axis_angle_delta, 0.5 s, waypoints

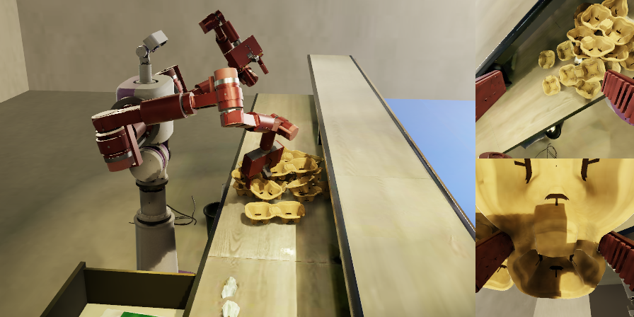R 403 20 103, -19 36 -91, -69 -71 -13, 81. L 383 375 436, 55 -1 -83, -53 -78 -34, 92. Camera 515 -1777 851, -10 93 -34, 99 10 0

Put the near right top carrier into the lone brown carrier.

right position: 4.7 -7.9 1.2; rotation: -0.26 -0.18 0.95 35.5; gripper: 7.9
left position: 0.1 0.2 0.1
